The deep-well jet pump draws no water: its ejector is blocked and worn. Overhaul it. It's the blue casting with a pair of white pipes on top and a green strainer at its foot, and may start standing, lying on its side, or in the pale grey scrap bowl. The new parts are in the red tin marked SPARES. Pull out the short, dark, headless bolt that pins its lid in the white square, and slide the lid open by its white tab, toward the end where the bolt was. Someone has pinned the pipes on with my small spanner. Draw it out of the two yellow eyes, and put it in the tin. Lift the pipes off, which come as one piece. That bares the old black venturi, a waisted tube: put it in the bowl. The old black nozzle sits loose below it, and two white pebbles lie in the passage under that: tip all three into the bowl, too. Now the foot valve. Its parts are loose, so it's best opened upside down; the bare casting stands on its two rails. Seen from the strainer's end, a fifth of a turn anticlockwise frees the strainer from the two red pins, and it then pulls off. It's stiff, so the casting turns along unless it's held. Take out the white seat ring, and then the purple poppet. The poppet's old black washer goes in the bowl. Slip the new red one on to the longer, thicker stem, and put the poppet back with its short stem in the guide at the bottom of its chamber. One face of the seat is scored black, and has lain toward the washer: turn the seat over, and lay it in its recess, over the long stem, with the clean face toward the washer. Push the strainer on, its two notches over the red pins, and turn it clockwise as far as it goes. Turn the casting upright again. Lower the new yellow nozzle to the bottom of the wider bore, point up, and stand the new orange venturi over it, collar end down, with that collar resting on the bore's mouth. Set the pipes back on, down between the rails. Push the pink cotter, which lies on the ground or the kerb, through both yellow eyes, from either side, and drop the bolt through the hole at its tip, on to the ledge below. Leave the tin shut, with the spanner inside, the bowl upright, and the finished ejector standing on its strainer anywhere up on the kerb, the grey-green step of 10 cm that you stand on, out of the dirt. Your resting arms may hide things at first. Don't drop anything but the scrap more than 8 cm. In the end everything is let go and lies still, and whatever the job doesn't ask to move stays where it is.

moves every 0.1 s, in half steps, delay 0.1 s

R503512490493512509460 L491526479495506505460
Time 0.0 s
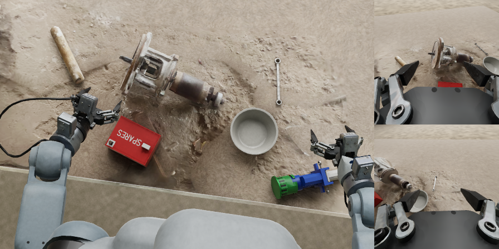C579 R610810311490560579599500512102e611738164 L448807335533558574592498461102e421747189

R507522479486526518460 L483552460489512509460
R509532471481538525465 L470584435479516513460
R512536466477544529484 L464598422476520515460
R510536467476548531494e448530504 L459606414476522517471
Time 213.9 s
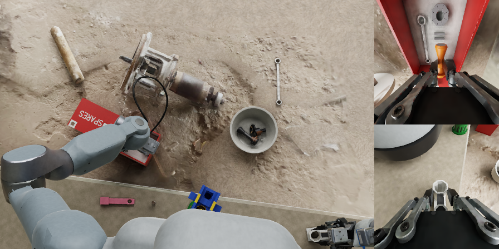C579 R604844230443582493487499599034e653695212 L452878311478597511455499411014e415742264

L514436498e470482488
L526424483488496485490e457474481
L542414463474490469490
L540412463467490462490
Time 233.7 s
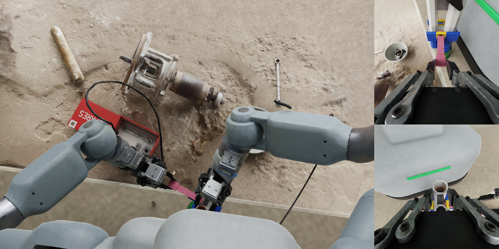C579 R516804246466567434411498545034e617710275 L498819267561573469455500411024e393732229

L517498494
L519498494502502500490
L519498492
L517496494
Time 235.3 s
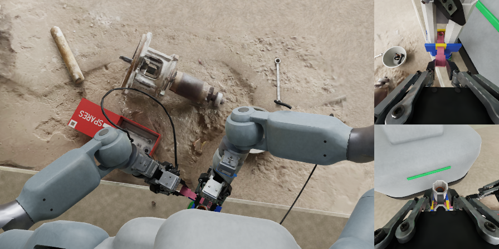C579 R516804246466567434411498545034e617710275 L507819262560573469454500411024e396737228

L517496494
L519496494
L517498494
L515498494
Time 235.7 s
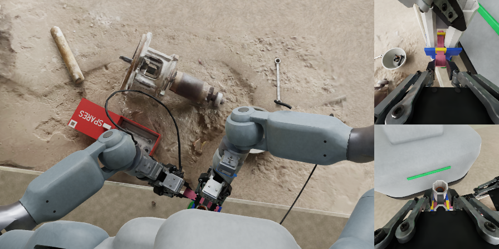C579 R516804246466567434411498545034e617710275 L510819260560573469454500411024e397738228

L516496496
L516496496
L516496496
L512498499
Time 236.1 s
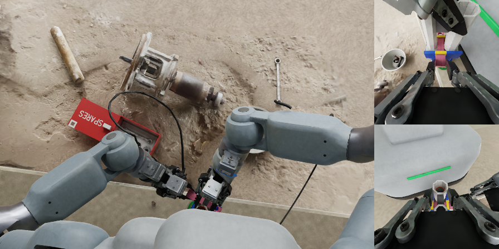C579 R516804246466567434411498545034e617710275 L512818259560573469454500411024e398739228

L508498499
L506498499
L506496499
L506496499
L506498499
L506498499
L506496501
L506496501
L506498499
L506498499
L506496499
L506496499
L506498499
L506498499
L506496501
L506496501
L506498499
L506498499
L506498499
L506496499
L506496501
L506498499
L506498499
L506498499
L506498499500500498516
L506498499500500498516
L506498501500500498515
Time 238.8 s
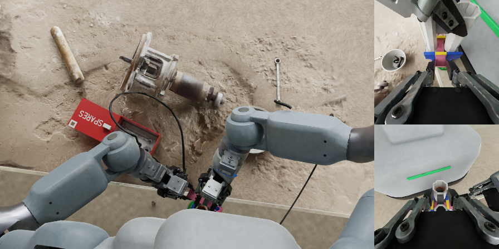C579 R516804246466567434411498545034e617710275 L512818259561573469454500411029e398739228

L500500500500500500505
hold
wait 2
R500500500500500500523
R500500500500500500523
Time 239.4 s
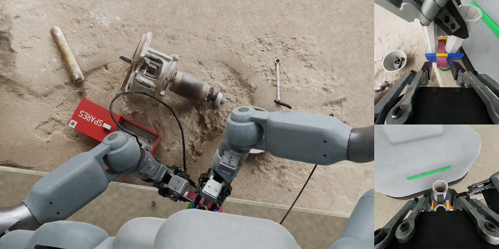C579 R516804246466567434411498545034e617710275 L513818259561573469454501411039e398739228

R500500500500500500520
R500498498500500500507
hold
hold
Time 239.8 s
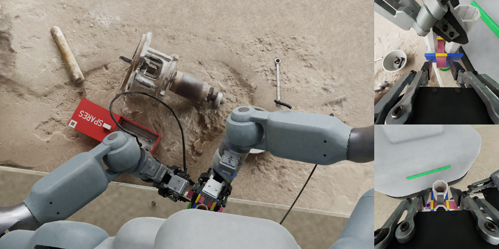C579 R516805247466567435411499545055e617710275 L513818259561573469454501411039e398739228

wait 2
L485480508
L468462516
L441468542500486504510
L424484554499472506510
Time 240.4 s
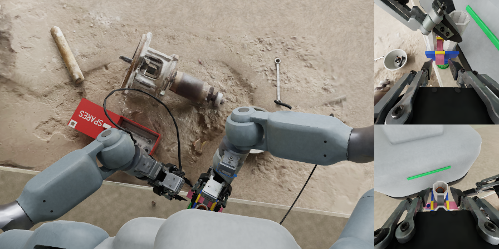C579 R516804246466567435411499545055e618710275 L508814261561573469456500410040e395735228

R511478521 L407524566497456510507
R521458542 L406552570496444513500
R526440581502500500475 L397568567494438515500
R527434604504502500475 L398568569496440513500
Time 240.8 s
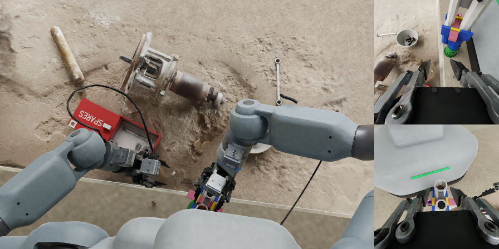C579 R519799251466567434411499545052e618707276 L491819275563577489487496401048e388726222

R500474629508506497481 L396568569496440513500
R474516634509508495494 L396568571494438515500
R455544628509510493500 L400566569494438513500
R455552626509512493500 L402564570496440513500
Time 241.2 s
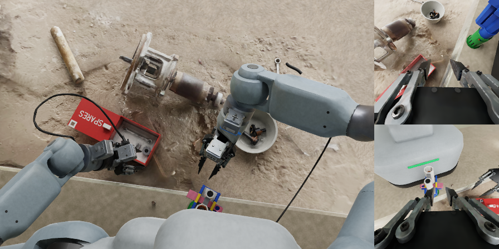C579 R518794271466570437412499547031e615702280 L473831288557582509526493404048e388724214

R443572594511512493500 L398566571496440513500
R434592567513512490500 L400564573496438513500e549556470
R433602498509510491500 L398564573496438513500e556562479
R440604451507510493500 L402562574497438512500
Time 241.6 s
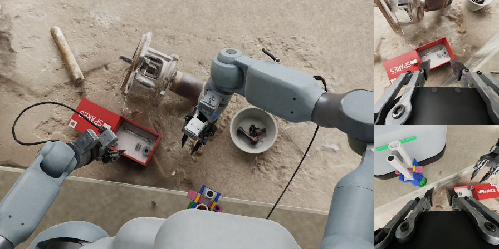C579 R504810291465577447416499554031e597709287 L451845303538588529568495427048e396733207

R447598414505506495500 L414552567497448510500
R445590400503504496500 L432542555497456506500
R447588398503504496500e473578463 L460522535499476504500
R447590398503504496500e472586455 L488508514500492502500
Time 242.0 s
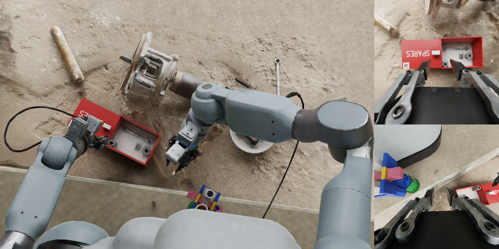C579 R494830277466582454419499559031e590720284 L435855314521590537589499454048e406743207

R449572410502504498500 L499500504
R457558425502502500500 Le487490508
R481534460 Le485490508
R498514482e498518486
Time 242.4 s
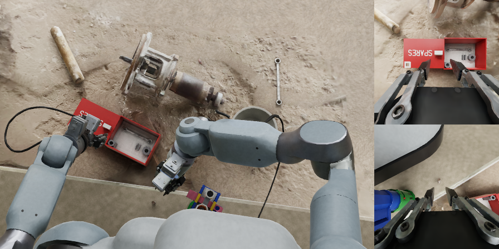C579 R485844262466584457421499561031e585732278 L434856315519591537590499456048e406744208

Re501510492 L504498501
L502498504
L502498504
hold
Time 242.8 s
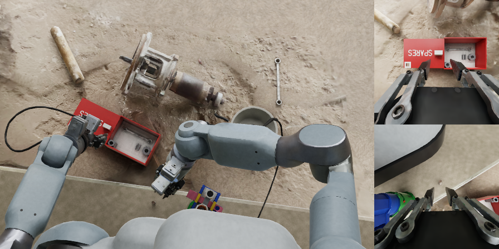C579 R485844261466584457421499561031e585735276 L434856315519591538590499456048e405744209

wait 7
R487518490 L505524511
R475536479 L509548521
R470548469 L511564523
R476554469e467546464 L509568525
R485544478e477542462 L506554519
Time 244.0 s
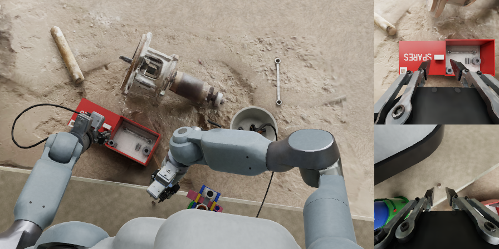C579 R481852257466584458421499561031e580738274 L436864320520590538589500455048e409748214

R485528480 L503540512
R489512491 L500522504
R494506497 L502512500
R498502500500500500469 L500506498500500500460
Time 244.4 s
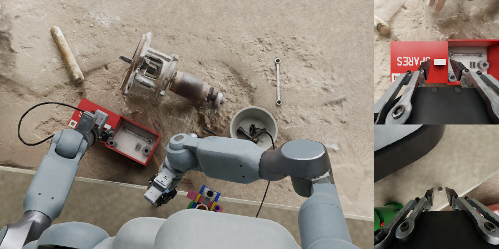C579 R479857254466584457421499561031e577744269 L437871322519590538590499456048e413751219

R498500500500500500469e501510490 L500504498500500500460e493496505
R498498498500500500480e503510490 L500504496500500500461e493494505
R498498498498502500490 L498502496498500500473
R498498498498500500490 L498502496498500500472
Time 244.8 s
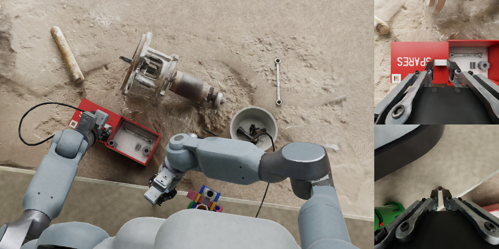C579 R479857255466584457421500561010e577745268 L438871323520590538590499456028e412751220

R498500498500500500490 L498502496498500500472
L498502496
L498502496
L498502496
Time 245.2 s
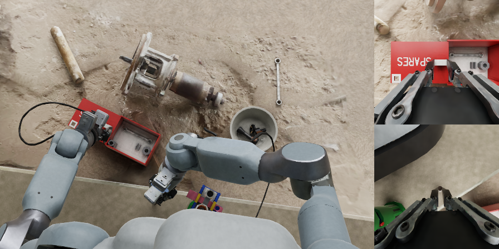C579 R479857255467584457421500562011e577745268 L438871323520590538590499456028e412751220

L498502496
L498502496
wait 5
R500466500 L526502485
R500432500 L551502474
R500390504500502502490 L582502462
R504366503500504502490e567472508 L591500457
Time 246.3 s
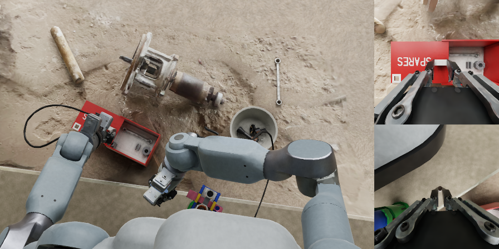C579 R479849254467584457422501562011e582742269 L442871320519591538590500456028e414752217

R522358501500512504490e592474493 L597500454
R534360498501520506490 L595500454
R550366494500522504490 L591500457
R550364494500522504490 L589500457
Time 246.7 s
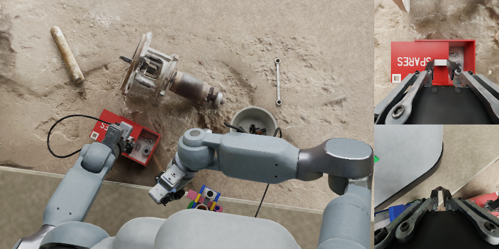C579 R486823254462584461429501571011e600736268 L459871312519591538590500456028e419754211

R552366494500522502490 L565500470
R554366495500522502490 L542500481e501500496
R558368495502524504490e590460449 L523500489e492498503
R564372496502526502490e591458436 L521500491
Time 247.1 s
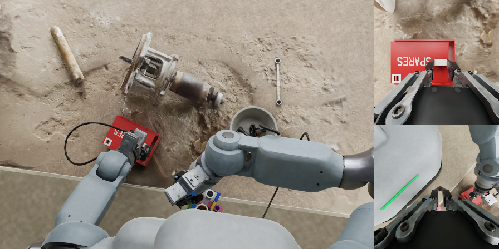C579 R498798253456584468443501582011e619727261 L469871307519591538590499456028e423755207

R585414490500538502490 L519500492
R608456491502548504490 L519500492
R621516485500552500490 L515500494
R615552482500548500490 L510500497
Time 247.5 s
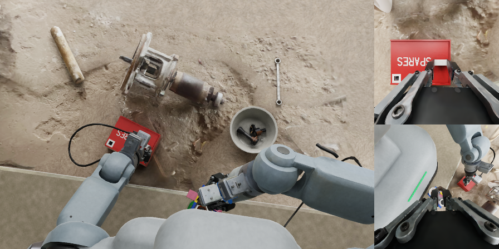C579 R514785253449584482465499594011e639718241 L471871306519591538590499456028e423755207

R596586480496540500490 L508500497502500500522e489496507
R580604482496534499490 L508500497502500500522e485494510
R547606488496518499490 L508500499500502500519
R523600489496506499490 L505496509502500500506
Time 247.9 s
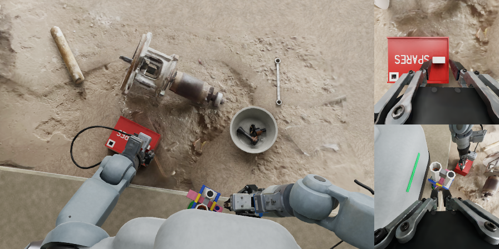C579 R533801252445584499495498600011e650706215 L472872304519591537590499456046e421755208

R506558497 L503494510
R508522497 L503494508
L505494507
L505494509
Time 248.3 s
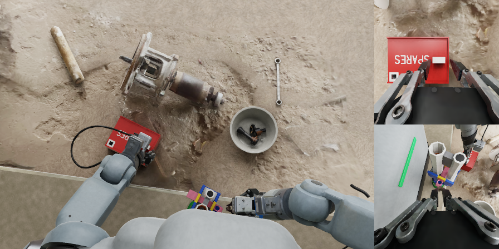C579 R535811250445584498496500600011e649709214 L472872304519591537590499456049e421755208

L505494509
L505496507
L505496507
L505496507
L505496507
L503496508
L503496506
L500498504
L500498504
L500498504
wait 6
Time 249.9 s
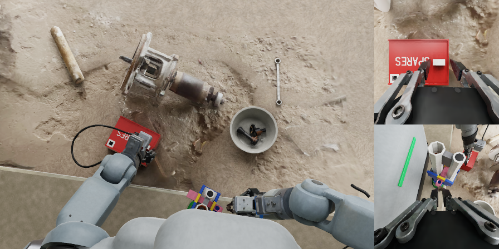C579 R535811251445584498496500600011e649709215 L473871305519591538590500456049e421755208

hold
R488502499 L497480492
R476502499 L492462485
R468502498 L487452477
R469502496 L489448475
R473502495 L489448477e458466483
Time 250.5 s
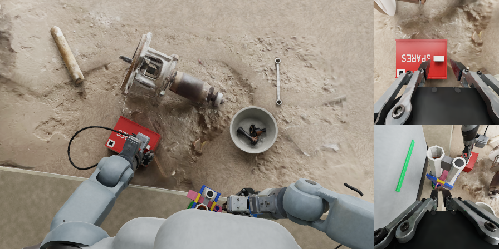C579 R531812251446584499497500600011e647712216 L471864302519591538590500456049e417752205

R475504497 L489448479e452464490
R485508496 L494470485
R494512497 L505490489
R500510498 L501502494
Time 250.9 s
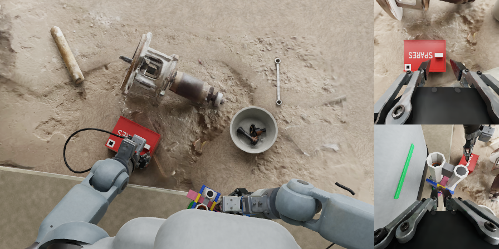C579 R528812251445584498497500600011e646716218 L469856300519590539590500456049e411747202

R498504498 L499502494e491494507
L500502496e491494507
hold
hold
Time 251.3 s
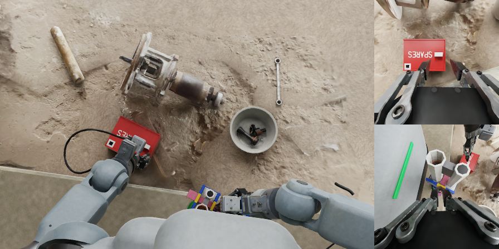C579 R528813251445584498497500600011e646716218 L469856299519590538590500456049e410746203

hold
hold
R500504500500498502490
R500508500
R502512500
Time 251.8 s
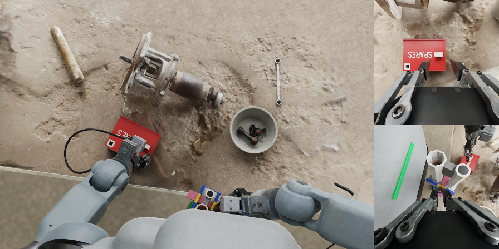C579 R527814251445583498496499600011e646716218 L470856299519590538590499456049e410746203

R500510498
R502514498
R500500500
R500500500500500500490
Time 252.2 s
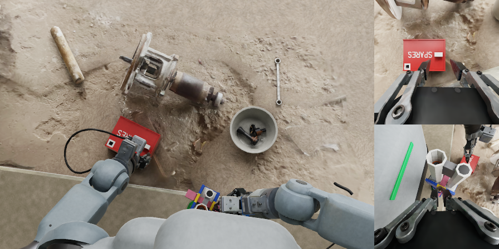C579 R526814251444583498495499600011e645717218 L470856299519590538590499456049e410746203

R502498500
hold
R502480500
R500460500
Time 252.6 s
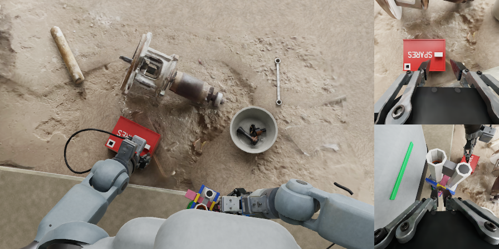C579 R527814251444583498495499600011e646716218 L470856299519590538590499456049e410746203

R514460500
R530470500
R540502501498502498490
R539524503
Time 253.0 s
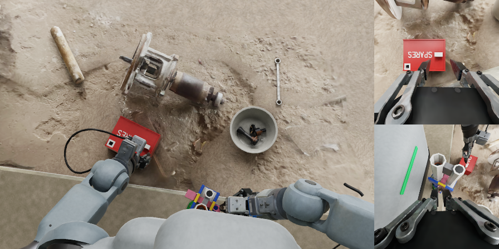C579 R531808250444583498495499600011e648711216 L470856299519590538590499456049e410746203

R527524503
R514512498
hold
hold
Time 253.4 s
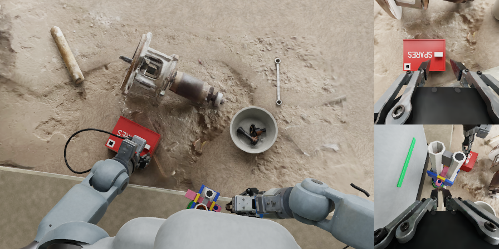C579 R535811251444583498496500600011e649709215 L470856299519590538590499456049e410746203

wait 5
R488500499
R476500499
R468498498
R468498500500498498490
R470502500
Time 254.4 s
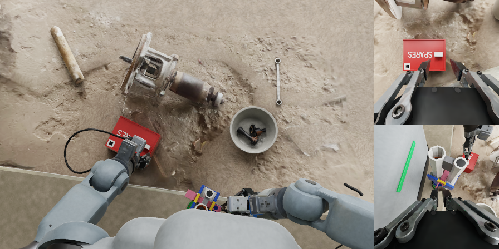C579 R531812250445583498496500600011e647713217 L470856299519590538590499456049e410746203

R472502501
R486508502
R496512502
R502510502
